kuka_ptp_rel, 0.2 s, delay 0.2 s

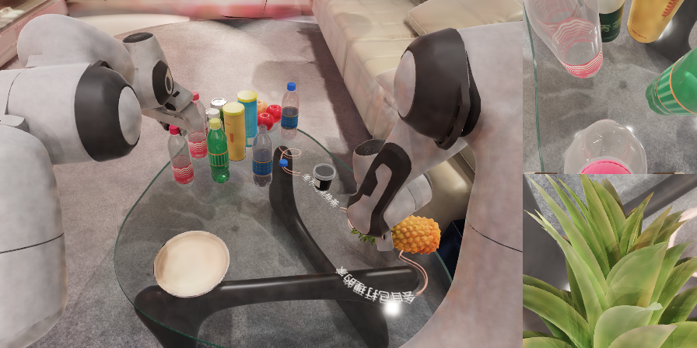R joints 1 24 -12 -139 -36 158 -10, 456 -349 52, -6 -29 -96, 98 -18 0, 61. L joints -2 38 -1 -87 -7 132 80, 738 206 211, 14 -10 -98, -55 -84 1, 46. Camera -93 9 760, 75 -5 -66, -7 -100 0

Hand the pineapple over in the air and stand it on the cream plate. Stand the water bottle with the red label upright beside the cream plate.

R: PTP_REL {A1 0.13, A2 0.28, A3 -0.09, A4 0.17, A5 -0.10, A6 0.09, A7 0.24}
R: GRIP(39.5)
L: PTP_REL {A1 0.21, A2 0.11, A3 -0.19, A4 0.36, A5 -0.11, A6 -0.56, A7 0.04}
L: GRIP(18.4)
